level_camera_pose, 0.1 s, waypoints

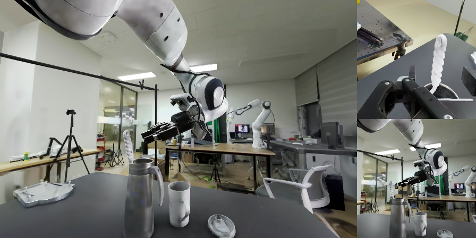R -111 31 420, -86 39 -31, -40 -16 90, 66. Camera 344, 0 -8 100, 100 -1 0
R472508355414539469460484590066

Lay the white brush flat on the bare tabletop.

R473508357411536470463484592067
